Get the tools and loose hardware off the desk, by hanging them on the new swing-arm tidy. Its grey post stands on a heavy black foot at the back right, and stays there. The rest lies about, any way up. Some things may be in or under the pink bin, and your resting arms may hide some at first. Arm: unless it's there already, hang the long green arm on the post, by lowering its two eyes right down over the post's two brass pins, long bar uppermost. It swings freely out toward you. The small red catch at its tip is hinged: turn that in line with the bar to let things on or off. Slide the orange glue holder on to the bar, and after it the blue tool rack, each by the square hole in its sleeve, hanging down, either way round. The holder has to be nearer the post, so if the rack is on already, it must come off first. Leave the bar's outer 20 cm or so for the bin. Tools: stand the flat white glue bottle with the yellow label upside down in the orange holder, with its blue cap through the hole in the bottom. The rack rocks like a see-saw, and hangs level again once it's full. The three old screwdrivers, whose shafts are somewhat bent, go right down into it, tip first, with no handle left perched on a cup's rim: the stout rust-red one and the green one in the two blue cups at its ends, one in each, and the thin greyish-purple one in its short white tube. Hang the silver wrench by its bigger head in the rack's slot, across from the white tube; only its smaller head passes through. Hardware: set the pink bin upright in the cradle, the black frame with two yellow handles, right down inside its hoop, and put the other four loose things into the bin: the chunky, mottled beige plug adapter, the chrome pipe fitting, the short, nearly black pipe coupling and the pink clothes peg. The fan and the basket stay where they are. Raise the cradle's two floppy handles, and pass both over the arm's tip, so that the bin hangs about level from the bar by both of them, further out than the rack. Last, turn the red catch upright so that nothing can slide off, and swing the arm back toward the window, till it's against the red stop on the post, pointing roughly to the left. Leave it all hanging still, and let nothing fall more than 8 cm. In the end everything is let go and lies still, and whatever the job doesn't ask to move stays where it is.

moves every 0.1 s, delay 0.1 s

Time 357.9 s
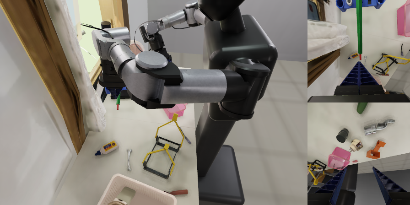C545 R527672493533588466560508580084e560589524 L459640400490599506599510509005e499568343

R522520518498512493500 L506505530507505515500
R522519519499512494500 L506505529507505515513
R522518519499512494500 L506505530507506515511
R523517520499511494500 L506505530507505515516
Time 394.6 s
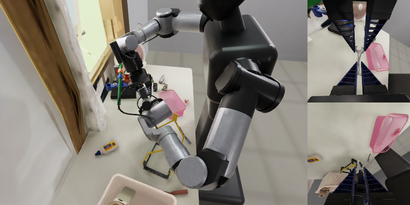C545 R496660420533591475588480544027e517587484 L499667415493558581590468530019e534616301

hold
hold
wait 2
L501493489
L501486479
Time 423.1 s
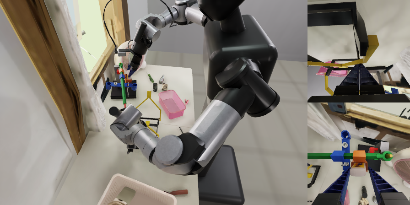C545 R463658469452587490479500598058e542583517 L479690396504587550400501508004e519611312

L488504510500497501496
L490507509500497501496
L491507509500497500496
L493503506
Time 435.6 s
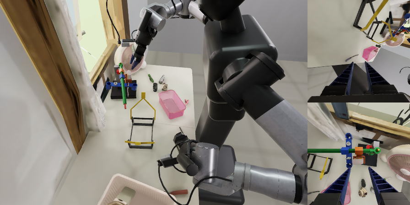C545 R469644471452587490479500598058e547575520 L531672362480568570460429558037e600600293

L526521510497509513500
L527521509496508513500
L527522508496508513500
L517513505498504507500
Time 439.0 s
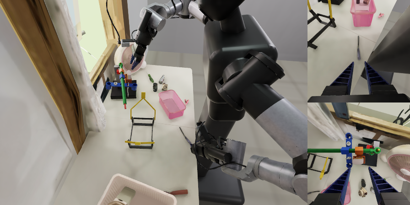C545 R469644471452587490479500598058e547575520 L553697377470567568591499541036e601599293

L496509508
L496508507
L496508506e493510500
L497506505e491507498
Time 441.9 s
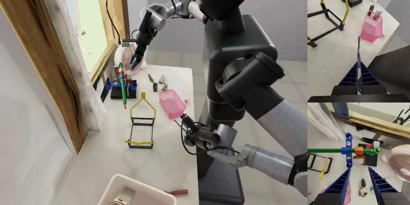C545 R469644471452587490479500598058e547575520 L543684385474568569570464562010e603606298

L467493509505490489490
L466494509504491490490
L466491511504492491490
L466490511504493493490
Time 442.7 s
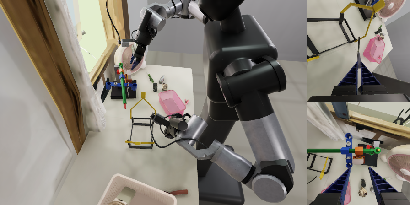C545 R469644471452587490479500598058e547575520 L520677394477567571542441569010e585627304

L473480515503495494490
L474479514502495495490
L476477515503495495490
L477476516503495494490
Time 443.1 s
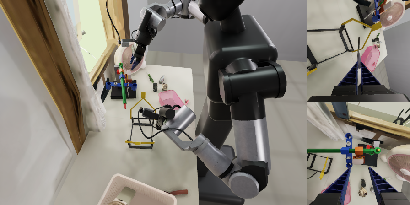C545 R469644471452587490479500598058e547575520 L510669400478566572530435570010e571634309

L479475516503495494490
L481473516503495494490
L484472516503494493490
L485471516503494493490e468506522
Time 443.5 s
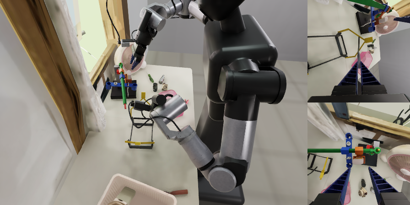C545 R469644471452587490479500598058e547575520 L502659406480566572517429569010e557637315

L487471516503494493490e468504523
L488470517503494492490
L492469517503493491490
L494468516504492490490
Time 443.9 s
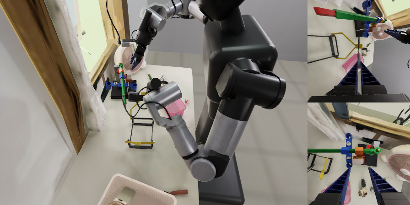C545 R469644471452587490479500598058e547575520 L497645414481566573497426567010e542637324

L493470517504492489490
L489472517504492489490e468487511
L482478518504492489490e469484508
L475483517503492490490
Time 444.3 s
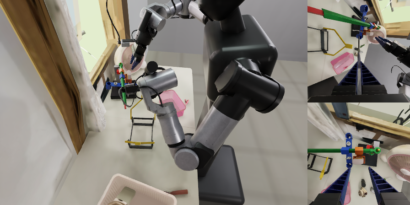C545 R469644471452587490479500598058e547575520 L493634420483565574476424561010e530633331

L473485518503492489490
L474486519504492489490
L473487518504492489490e478483512
L472488518503492488490e478481510
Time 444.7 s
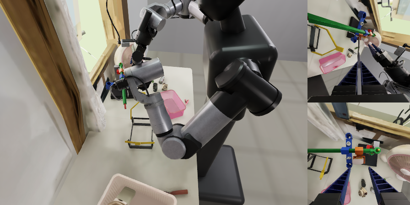C545 R469644471452587490479500598058e547575520 L483629427484564575459426554010e521628337

L471490517502492488490
L472490519503491487490
L472491520504490486490
L471491519504490486490
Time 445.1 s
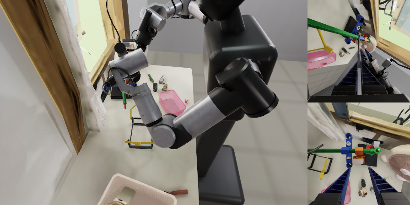C545 R469644471452587490479500598058e547575520 L472625434487564576440434545010e513621343

L473494518504490485490e486482515
L473496518504489485490e487482513
L476501515502490485490
L478502515503490484490
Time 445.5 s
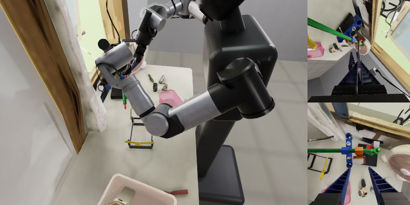C545 R469644471452587490479500598058e547575520 L461623442489563577421448531010e508615350

L481505514503490484490
L483507512503490485490
L490505507502494491490
L493507504501494492490e497495499
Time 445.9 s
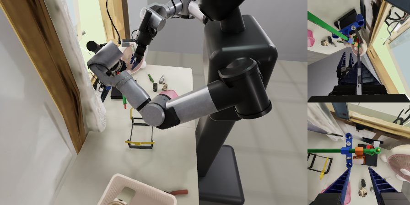C545 R469644471452587490479500598058e547575520 L453625447492562578408466517010e506610356

L493509505502493490490e497495498
L493511504501494491490
L496509502501495492490
L498507503501496494490
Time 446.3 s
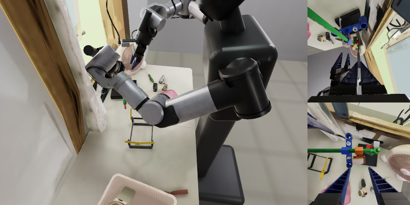C545 R469644471452587490479500598058e547575520 L451628448493562578403478508010e506609356

L498507502501497495490
L499507501501497495490
L499507501501497495490e499499495
L499507502501497495490e499499494
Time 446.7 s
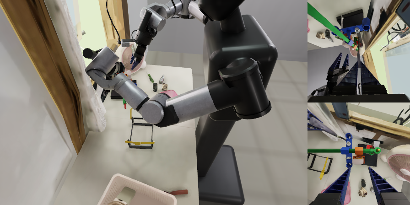C545 R469644471452587490479500598058e547575520 L451630449494560579401486504010e506610357

L498508499500497497490
L499502501
hold
hold
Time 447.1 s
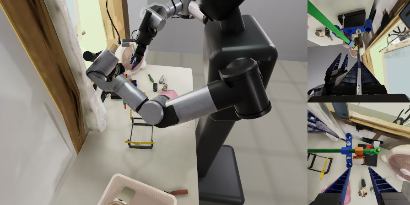C545 R469644471452587490479500598058e547575520 L451632449494561579401488502010e506610355

hold
R504505505505494499500 L500507499
R508509510511488497500 L500513498502499500490
R511513512512486496500 L500517498
R510514511511486496500 L499516500
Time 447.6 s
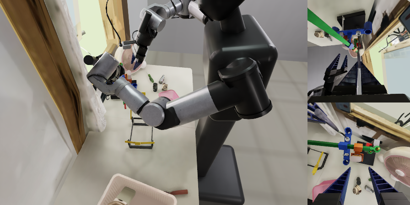C545 R471647474456590494465489593058e547575520 L450636448493560580401488500010e507612355

R511516512512487496495 L497518501
R511516512512486496495 L498523501499500500490
R512517511511485495495 L498523504494499500490
R512518511511486495500 L498521507489498500490e493487508
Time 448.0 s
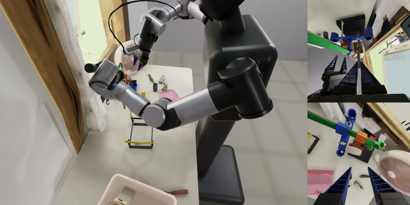C545 R476654479463593501445477580053e546576519 L449644449492562578401488500010e507612357

R513519511511486495500 L498515509487499499490e490477514
R514520511510485494500 L497514507485499498490
R514520512510485494500 L496516506487499497490
R513520512510485494500 L496518505490499497490
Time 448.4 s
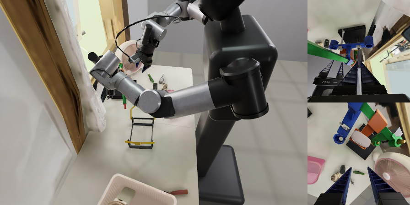C545 R481662484468595509428470562052e545578519 L448650452493576565400490500010e505605363

R514521511510485493495 L497513501495499498490
R514521512510485493495 L499504500
R514520513509486493500e501512500
R514520513509486493500e502512500
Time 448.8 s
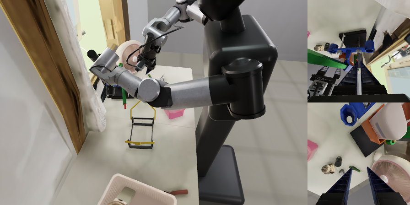C545 R486670490475596516413471539047e544581518 L447654452494579561400492500010e504600369

R514519512509486493500
R514519513509485493500 Le497495497
R514518513509485493500 Le497494497
R514518513508485492500 L499502498
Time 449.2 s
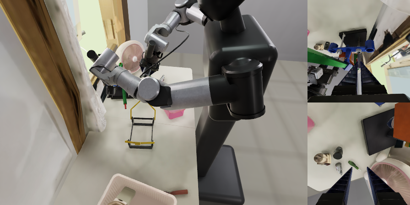C545 R491677495480595524404476515047e544584518 L447654453494579562400492500010e504600368

R514517512508485492500
R514515512508486492500
R510509507505492495500
R507507507504493496500
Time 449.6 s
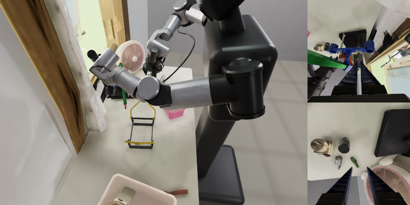C545 R496682499484594530401485496047e544586518 L447654452494579561400492500010e503599368

R508508508505491495500
R509509508505492495500
R505505504503495497500
R504504504502496497500
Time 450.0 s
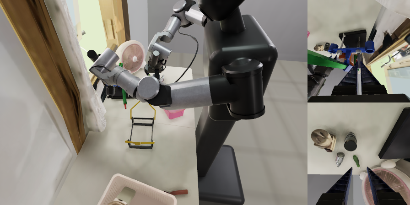C545 R498685501486593534402491484047e544587517 L447654452494579561400492500010e503599367

R504504504503495497500 Le498494498
R505504504503495497500 Le497494498
R505503504502495497500 L499502498
R504503504502495497500
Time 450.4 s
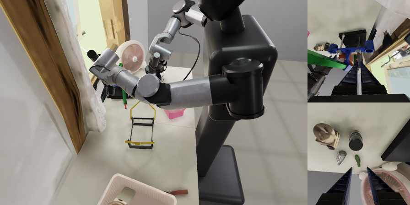C545 R500687503488592536403497476047e544588517 L447654452494579561400492500010e503598367

R504503504503495498500
R503502503502497499500
R502501500
hold
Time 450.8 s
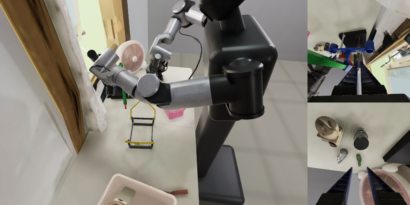C545 R501687505488592538404499472047e544588517 L447654452494579561400492500010e503598367

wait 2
L500500501500500500514
L500500500500500500511
L501500501500500500508
hold
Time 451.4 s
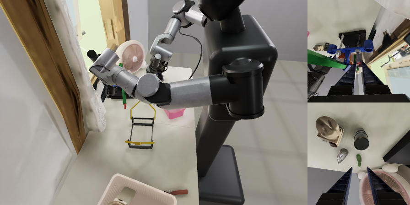C545 R501687504488592538404499472047e544588517 L447654452493579561400492500019e503598367

hold
hold
R499510504499499500500
R498520508498497500500
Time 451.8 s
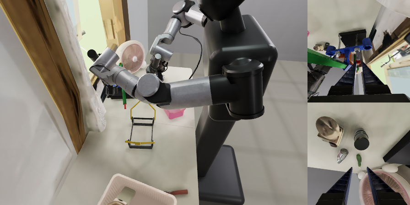C545 R501688504488592538404499471047e544588517 L447653453493579561400492500019e503598367

R499524513498498500500
R498524513498499500500
R497523512
R497523511
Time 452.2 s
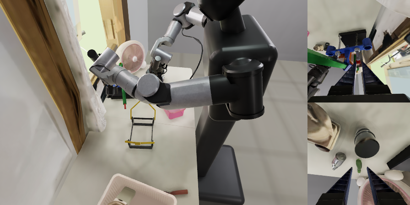C545 R500699509487593534405498468047e546591517 L447654453493579561400492500019e503598367

R498516508
R499509506
R498503503500500500460
R499501501500499500460
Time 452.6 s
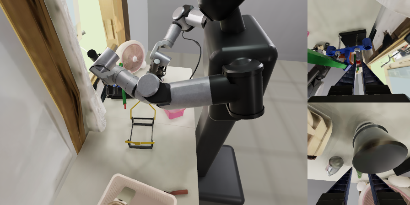C545 R500703510487593534405499468033e546594517 L447654453493579561400492500019e503598367

R499500501500500500467
R500500502500500500481
R500500501500500500481
R500500501500500500481
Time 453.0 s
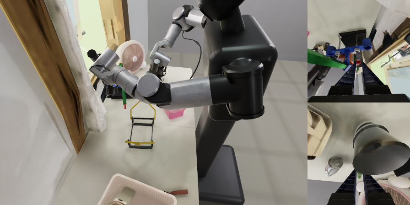C545 R500703510487593533405498468019e546594517 L447654453493579561400492500019e503598365

L501488491
L502477482
L504473479e493494468
L509474482e495494470
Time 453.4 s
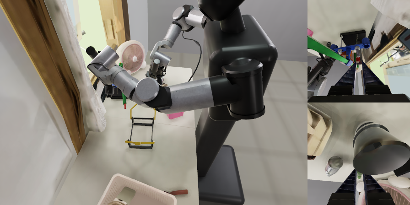C545 R500703510487593533405498468019e546594517 L448648448493579561400492499019e501598360

R500485500 L517478485
R500471500 L525480489
R494466491 L527480490
R494468483 L526479489
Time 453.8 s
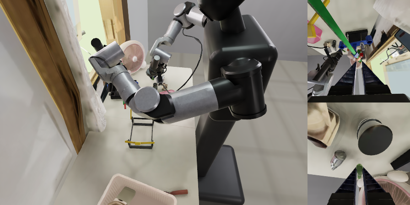C545 R500695510488593534405500468019e546589518 L456638441493579561400492499019e501597346

R493469479 L525486491500501499500
R492469480 L526495493501501498500
R492469480 L528508496502501496500
R492469480 L528517499503501494500
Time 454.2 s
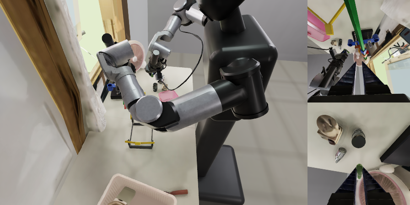C545 R499683502488593534405500468019e544584518 L467635438496578562400495500019e502600339

R491469480499502504490 L529520501503500493505e511524493
R490470479498504506490 L529520500502500493505e512524493
R490470479497506508490 L531517502503501493500
R489470480496507510490 L530516501504500493500
